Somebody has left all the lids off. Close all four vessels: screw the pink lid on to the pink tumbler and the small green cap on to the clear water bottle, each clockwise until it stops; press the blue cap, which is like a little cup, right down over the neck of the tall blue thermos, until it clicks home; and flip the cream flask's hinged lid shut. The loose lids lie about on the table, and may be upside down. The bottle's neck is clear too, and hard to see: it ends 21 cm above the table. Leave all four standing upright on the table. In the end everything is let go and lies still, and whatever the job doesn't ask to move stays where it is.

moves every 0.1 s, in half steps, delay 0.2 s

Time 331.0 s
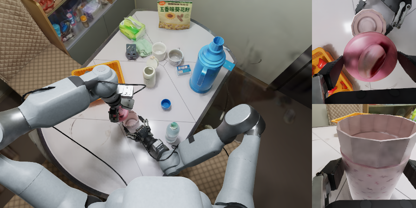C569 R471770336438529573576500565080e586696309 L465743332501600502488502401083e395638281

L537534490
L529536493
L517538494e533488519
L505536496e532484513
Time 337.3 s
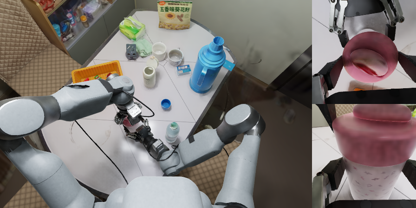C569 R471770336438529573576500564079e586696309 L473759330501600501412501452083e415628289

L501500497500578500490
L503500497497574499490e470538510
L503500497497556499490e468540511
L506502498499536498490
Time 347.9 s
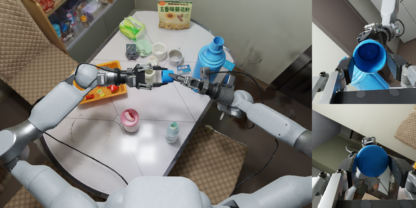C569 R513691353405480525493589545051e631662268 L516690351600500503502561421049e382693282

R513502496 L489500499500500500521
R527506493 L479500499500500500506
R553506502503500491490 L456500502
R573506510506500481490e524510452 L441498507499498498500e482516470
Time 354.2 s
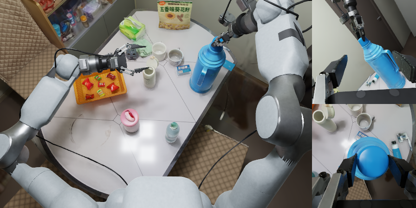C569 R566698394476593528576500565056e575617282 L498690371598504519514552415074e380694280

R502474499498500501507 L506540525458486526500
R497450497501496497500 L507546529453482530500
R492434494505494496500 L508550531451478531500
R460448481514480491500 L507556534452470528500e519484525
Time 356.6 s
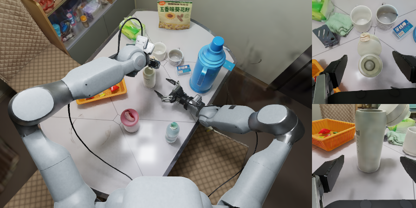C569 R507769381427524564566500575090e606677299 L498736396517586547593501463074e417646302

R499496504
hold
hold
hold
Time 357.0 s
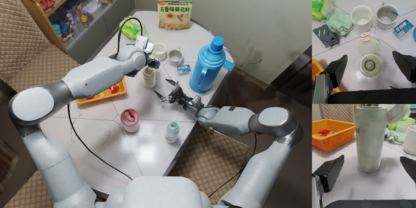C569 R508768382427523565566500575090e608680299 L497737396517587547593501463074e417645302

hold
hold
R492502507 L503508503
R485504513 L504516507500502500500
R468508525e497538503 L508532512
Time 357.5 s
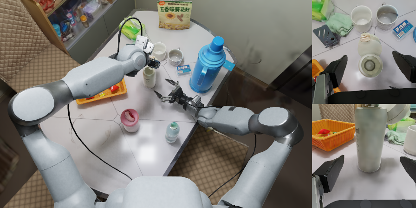C569 R508768382427523565567500575090e607681299 L498736396518586547593501463074e418645302

R459512535e491550505 L507546516498504501500e526506515
R457510541 L510550518e533506517
R457512541 L501546523
R458510539500500500492 L503544522
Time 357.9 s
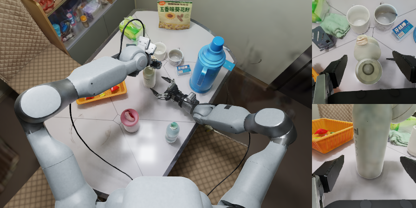C569 R501770388427524565567500575090e605687300 L500743399519586547592501461074e421647305

R463512535500500500492e471532514 L506546519
R471508526500500500484e480528509 L506544519
R481506519501500502484 L506542519e526514515
R489500510501500502484 L504532513e524506509
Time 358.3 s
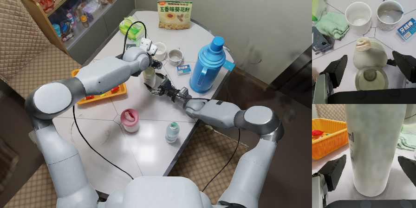C569 R494773395427524564566500575080e599692304 L502751403519586547592501461074e426650308

R495500504500500500484 L501522508
R498498501500500500484 L499512504500500500492
R497498499500500500484 L499506503500500500492
R497498499500500500484 L500504500500500500484
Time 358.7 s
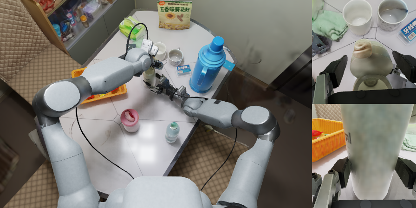C569 R493773396427523564566501575061e598694304 L502755406519586547592501461073e429652310

R498498501500500500492 L499504498500500500484
R498498501500500500492 L499504498500500500484
R498498501500500500492 L497504499500500500484
L497504499500500500492
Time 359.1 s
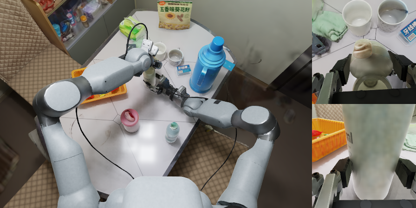C569 R493773396427523565567501575061e598694304 L503755406519586547592501461059e429652310

L497504499498500501492
L497504499498500501492
L499504498
L499504498
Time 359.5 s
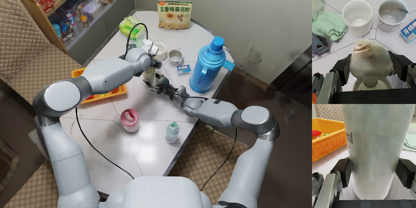C569 R492773396427524565567501575061e597693304 L503755406519586547592501461059e429652310

L499504498
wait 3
L499500498502500499508
L499496498506500498500
L499488498511500496500
L499480496513500496500
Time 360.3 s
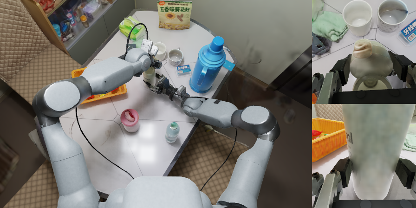C569 R492773396427524565567501575061e597693304 L503755406520585548592501461059e428652309

L498474494516500493500
L500470494518502492500
R504504501 L501470489518502492500
R504504501 L498470488518500492500
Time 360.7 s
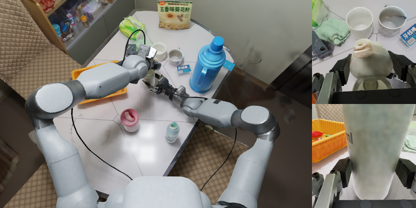C569 R492772395427523564566501575061e597693304 L502752405523579557592501461059e422652307

R504504501 L497474484518500492500
R503504501 L495476485518500492500
R503504501 L494480483516500493500
R503502501 L492484482516500493500
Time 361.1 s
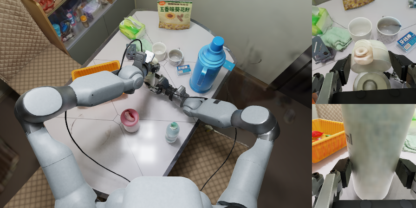C569 R492772395427523564566501575061e597693304 L501748403528569567592501461059e416652305

R503502503 L492486482519500494500
L491490480519500494500
L491498480516500493500e467524490
L491502480515500493500e470528491
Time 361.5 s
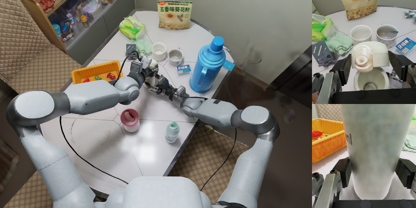C569 R492773396427524564566501575061e597693304 L500746400531558576592501461059e410654302

L493504484509500495500
L496504487505500496500
L498502492
L501502496
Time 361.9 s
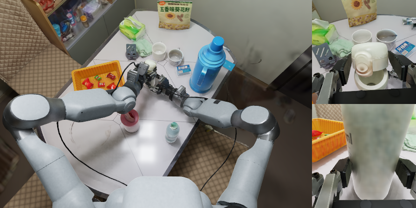C569 R492773396427524564566501575061e597694304 L498746397533550580592501461059e407657301

hold
hold
L499500496502500499500
L499500496504500499500
L500502494509500495500
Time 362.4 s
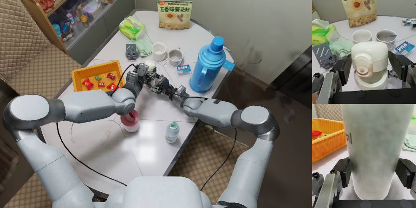C569 R492773396427524564566501575061e597694304 L498746397533549580592501462059e406658301

L498502492513500494500
L497504490513500494500
L497504490513500494500
L497506490513500494500
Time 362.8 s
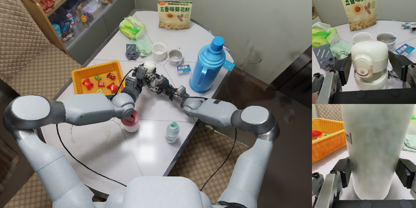C569 R492773396427524564566501575061e597694304 L498746395534542584592501462059e405661302

L497506490513502494500
L500506494510502497500
L499506496506500498500e487528498
L499502498502500499517e484526497
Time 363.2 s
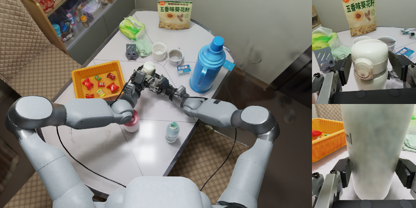C569 R492773396427523564566501575061e597694304 L497747394536533587592501461059e405664302

L499502498499500498517
L503492501501500497513
L505490503
L503494503
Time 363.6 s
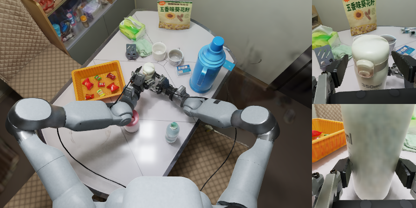C569 R492773396427523565567501575061e597694304 L497748393536533587592501462075e403667302

L503494501
L501496502
hold
hold
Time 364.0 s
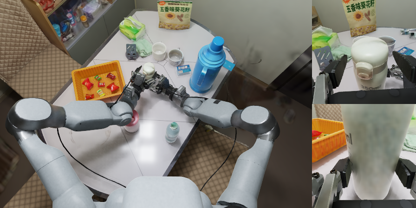C569 R492773396427523565567501575061e597694304 L497748394536533587592500461075e403667302

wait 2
R499500498500500500530 L495492491
R499500498500500500530 L492486482
R506498492500500500524 L485472461
R515494487500500500507 L478464446
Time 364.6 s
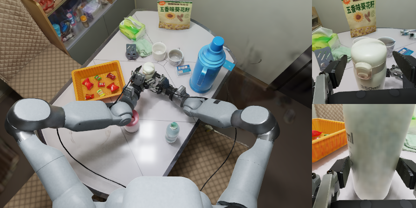C569 R492773396427523565567501575083e598693304 L497746392537532587592500461075e401666300

R529490474 L476456438e444492451
R541486464 L477456436e442498445
R545486458 L484466451
R543484457 L493474466
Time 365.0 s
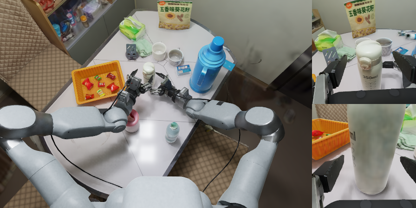C569 R498771392427523565567501575090e603691301 L491738382536533587592501462075e394664293

R529488465e543496469 L496490482
R520492477e534504474 L498498492
R507494489
R501498496
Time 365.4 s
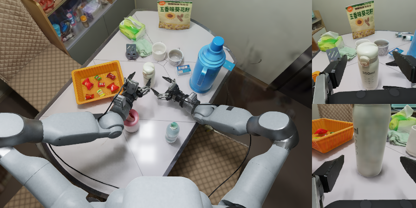C569 R505769385427524565567500575090e610689297 L490735378537532587592500461075e389663289

hold
hold
hold
hold
